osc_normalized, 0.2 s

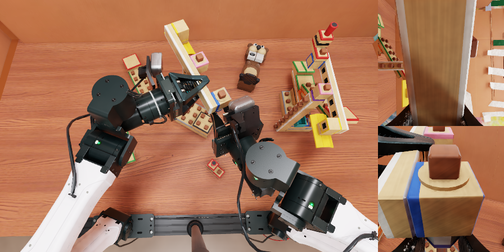R 256 -37 353, 90 37 -23, 38 -92 -1, 25. L 298 1 392, 42 -91 -3, -2 -4 100, 31. Camera 60 34 796, 34 -1 -94, -3 -100 0

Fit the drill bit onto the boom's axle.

[-0.001, 0.008, -0.023, -0.010, 0.005, 0.000, 0.22, 0.000, 0.000, 0.021, -0.001, -0.004, -0.003, 1.00]
